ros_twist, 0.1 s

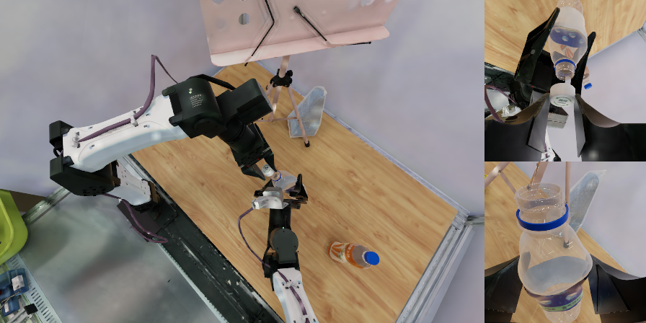R 353 7 172, 80 60 6, 49 -72 50, 69. L 301 55 277, 25 -46 -85, 86 -29 41, 29. Camera 151 -2 750, 24 23 -94, 69 -73 0

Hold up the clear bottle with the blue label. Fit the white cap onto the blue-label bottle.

right_twist: {linear: {x: 0.000, y: 0.000, z: 0.000}, angular: {x: 0.00, y: 0.00, z: 0.00}}
right_gripper: {position: 0.029}
left_twist: {linear: {x: 0.015, y: -0.008, z: -0.013}, angular: {x: 0.00, y: 0.00, z: 0.00}}
left_gripper: {position: 0.000}
